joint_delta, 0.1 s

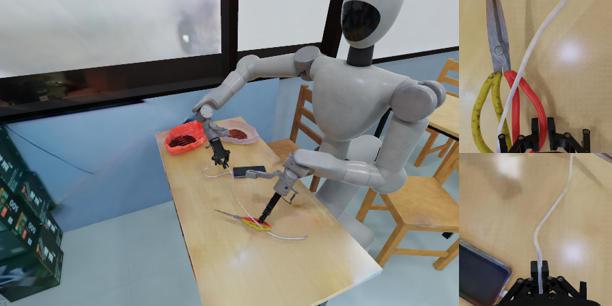R joints 62 60 -91 -68 41 -14 64, 414 -246 92, -2 70 -71, 100 3 0, 4. L joints -6 2 39 -96 61 64 -43, 432 42 27, 56 -2 -83, -70 -54 -46, 10. Camera 872 494 799, -44 -68 -59, -84 54 0

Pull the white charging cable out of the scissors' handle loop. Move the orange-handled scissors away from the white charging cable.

R498491503546512485514496 L516483465513498488565490
